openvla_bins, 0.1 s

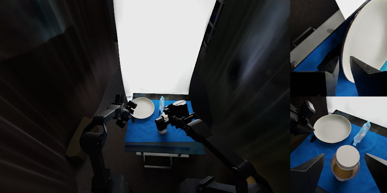R 117 110 747, -35 -7 93, 89 -35 30, 65. L -97 134 942, 37 25 90, 52 -86 2, 17. Camera 840, -1 -66 -75

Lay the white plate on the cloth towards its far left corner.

134 127 110 128 128 128 214 122 122 110 128 128 128 66
